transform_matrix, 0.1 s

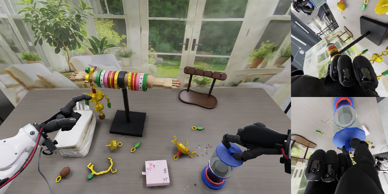R 337 -285 222, -15 46 -87, -95 -31 0, 19, tips -14 -136 204, -4 -156 196, -10 -117 108, 4 -115 106, 15 -113 96. L 436 199 258, -11 -99 4, 99 -11 -8, 93, tips -66 102 194, -46 217 193, -8 129 111, 4 125 96, 20 119 86. Camera 87 -21 690, 73 2 -68, 2 -100 -1
right matrix: 0.268 -0.952 -0.148 0.337 -0.831 -0.306 0.464 -0.285 -0.487 -0.001 -0.873 0.222; gripper: 0.019; thumb: -0.014 -0.136 0.204; index: -0.004 -0.156 0.196; middle: -0.010 -0.117 0.108; ring: 0.004 -0.115 0.106; little: 0.015 -0.113 0.096
left matrix: -0.085 0.990 -0.111 0.436 -0.027 -0.114 -0.993 0.199 -0.996 -0.082 0.036 0.258; gripper: 0.093; thumb: -0.066 0.102 0.194; index: -0.046 0.217 0.193; middle: -0.008 0.129 0.111; ring: 0.004 0.125 0.096; little: 0.020 0.119 0.086

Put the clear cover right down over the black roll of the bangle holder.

right matrix: 0.262 -0.952 -0.157 0.336 -0.831 -0.305 0.465 -0.285 -0.491 0.008 -0.871 0.197; gripper: 0.000
left matrix: -0.086 0.990 -0.111 0.436 -0.026 -0.114 -0.993 0.199 -0.996 -0.083 0.035 0.258; ring: 0.004 0.125 0.097
